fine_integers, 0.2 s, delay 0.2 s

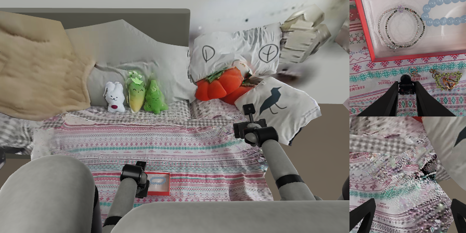R 591 -280 280, 74 -14 -66, 2 -98 22, 89. L 356 216 111, 13 -1 -99, -12 -99 -1, 21. Base. Camera 65 58 901, 69 0 -72, -1 -100 0
59093,-28026,27981,26923,1558,11851,8904,35583,21554,11093,31284,-1888,2023,2084,0,0,0

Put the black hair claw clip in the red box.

59100,-28025,27991,26920,1559,11857,8901,40425,20950,10317,31133,-197,2999,0,-9,2,0
